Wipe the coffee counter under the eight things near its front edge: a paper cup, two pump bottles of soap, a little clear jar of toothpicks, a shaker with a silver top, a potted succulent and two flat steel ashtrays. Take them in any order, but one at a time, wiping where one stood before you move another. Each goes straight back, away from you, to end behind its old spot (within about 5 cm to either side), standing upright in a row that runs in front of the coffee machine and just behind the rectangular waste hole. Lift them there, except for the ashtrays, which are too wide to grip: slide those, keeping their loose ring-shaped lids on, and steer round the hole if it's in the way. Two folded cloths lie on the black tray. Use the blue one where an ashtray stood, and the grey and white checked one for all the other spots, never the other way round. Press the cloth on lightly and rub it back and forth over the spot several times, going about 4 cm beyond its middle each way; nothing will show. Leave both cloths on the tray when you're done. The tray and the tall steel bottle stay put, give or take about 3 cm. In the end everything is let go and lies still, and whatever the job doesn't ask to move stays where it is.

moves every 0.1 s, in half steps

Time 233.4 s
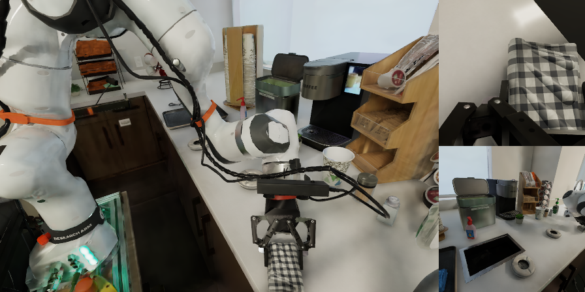C530 R519619315490572431401499514067e440488358

R470504511
R473504511
R475504510
R477504510
R483504509
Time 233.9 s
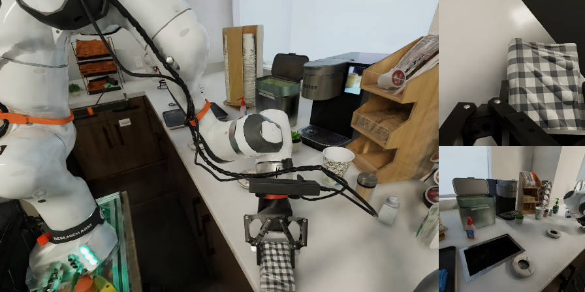C530 R515618315489571431401499514067e438487358

R489504508
R493504507
R495504505
R495504505
R497504505
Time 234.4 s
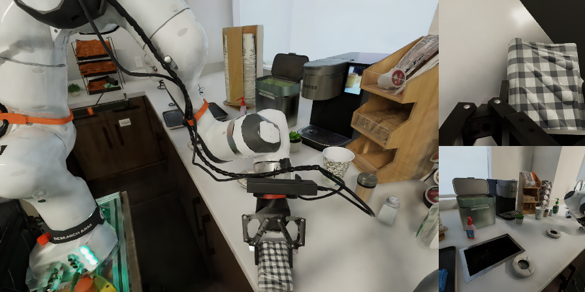C530 R514619316490572431401499513067e438486358

R497504505
R497504505
R498502502
hold
hold
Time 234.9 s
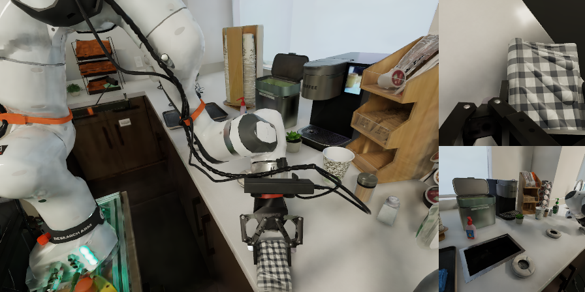C530 R514619316492572431401500511067e436485358

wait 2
R500500500
R500496500
R500452500
R500410500
R488390526498510500490
R473382554498520502490
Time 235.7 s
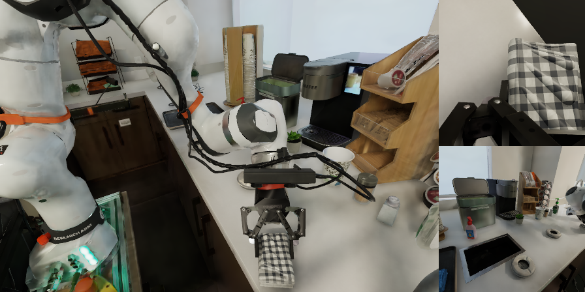C530 R514611317492572431401502514067e433483357

R460414582501526504490
R454448597503528506490
R458474597501530506490
R463486592499532506490
R467490591499534504490
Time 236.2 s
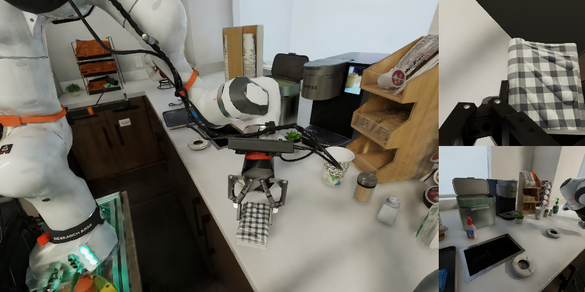C530 R506603334481573434404502529067e426480360

R473490588499534504490
R474492592499534504490
R474494594499536506490
R474496594499534506490
R475496598499534506490
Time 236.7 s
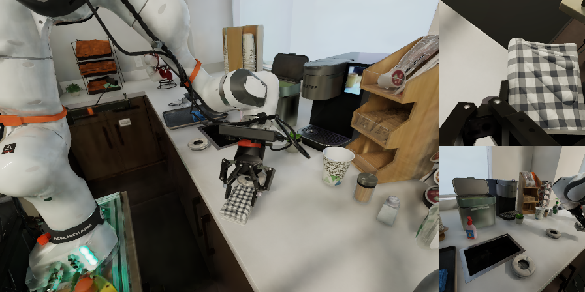C530 R499602348470573438411502545067e427480363

R475496600499534506490
R475496598499534506490
R475494600499534506490
R473494602499534506490
R473494600499532508490
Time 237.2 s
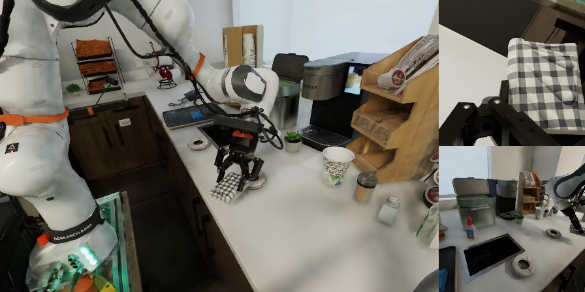C530 R492603366459573446422502563067e430483367

R471494603499534508490
R472494605499534508490
R474494604501532508490
R472494605501532508490
R470492607501532508490
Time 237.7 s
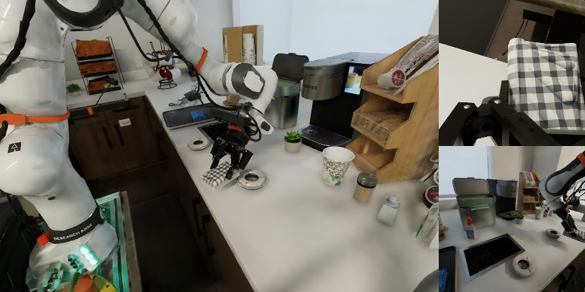C530 R486603381450573454434502575067e431485371

R472492605501532508490
R470490607501532508490
R470490609501532508490
R470490607501532508490
R470490607501532508490
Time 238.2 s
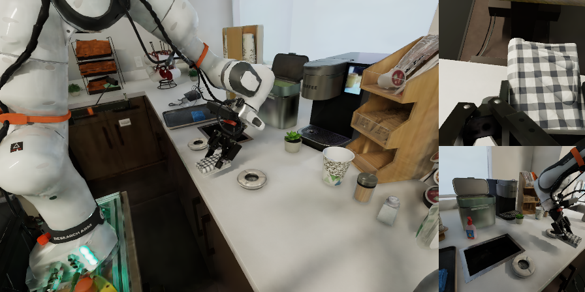C530 R479603399442574466451502587067e432486374

R468490607501532508490
R470490605501530508490
R468488607501530508490
R469488611501532508490
R470490609503530508490
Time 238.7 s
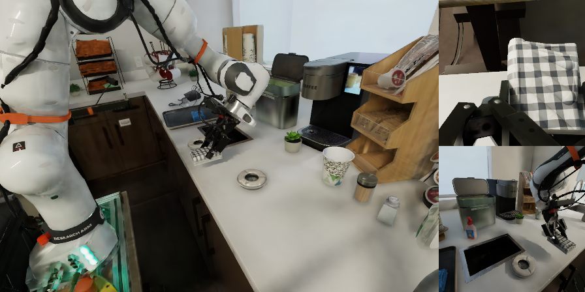C530 R472603415436573477469503595067e432487376

R471492611503530508490
R473494612503530508490
R475494610505530505490
R475494612505530505490
R473494614505532505490
